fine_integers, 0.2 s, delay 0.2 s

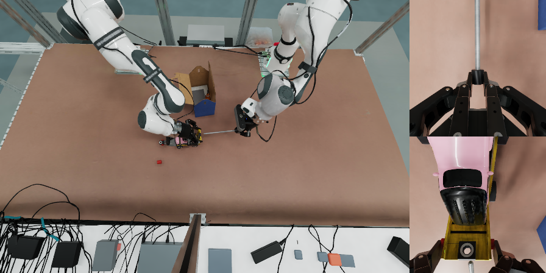R 552 4 90, -7 63 -77, -99 -12 0, 72. L 522 212 111, 2 -31 -95, -99 -11 1, 20. Camera 839 28 932, -32 0 -95, -2 100 1
55154,351,9037,-19449,17270,6929,7155,52245,21174,11067,21718,-19327,3313,2016

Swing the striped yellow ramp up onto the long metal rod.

55071,-544,9341,-19616,17243,6896,3105,52741,19976,10214,21698,-19283,3328,1
